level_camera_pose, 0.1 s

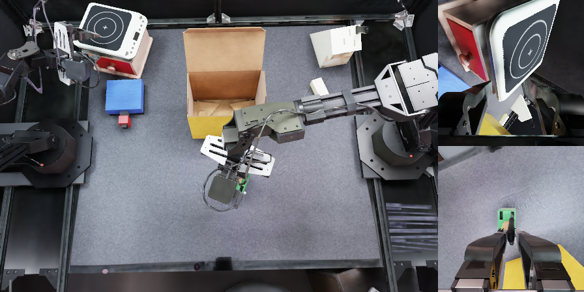R 27 825 177, -6 98 -20, -94 2 35, 9. L -335 849 533, 60 59 54, 16 -75 64, 52. Camera 1010, -1 96 29, 100 1 0
R507706294494598480406502535009 L416712383560559554516425564052

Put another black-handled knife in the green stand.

R507709294495598480406502535000 L416712383560559554516425564053
